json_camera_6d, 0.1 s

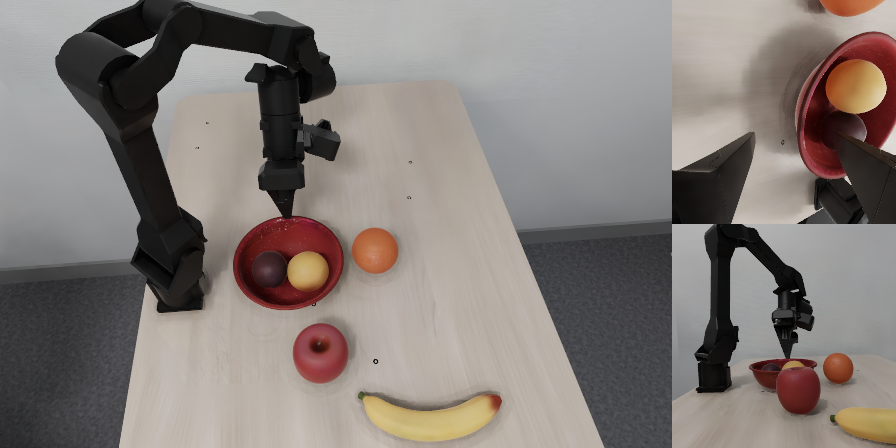R -77 -34 724, 3 88 47, 6 46 -88, 62. Camera 633, 0 -60 -80
{"arm": {"position": [-0.077, -0.034, 0.724], "rotation": [0.998, -0.051, 0.038, 0.058, 0.464, -0.884], "gripper": 0.062}}

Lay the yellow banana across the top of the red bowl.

{"arm": {"position": [-0.077, -0.041, 0.717], "rotation": [0.998, -0.056, 0.041, 0.062, 0.460, -0.885], "gripper": 0.059}}
